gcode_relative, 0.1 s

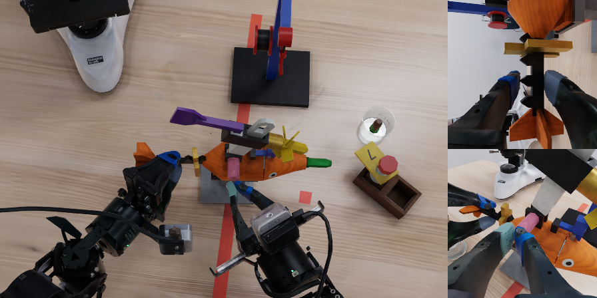R 253 -8 155, 78 61 -16, 61 -79 -1, 3. L 293 82 110, 85 -48 -21, -25 -1 -97, 23. Camera 56 -18 910, 31 4 -95, 12 -99 0

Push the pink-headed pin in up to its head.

T1 G91 G1 X1.4 Y-3.6 Z14.4 A2.0 B1.6 C-3.7 S32.0
T2 G91 G1 X1.7 Y0.3 Z1.4 A-0.2 B-0.2 C0.3 S46.1
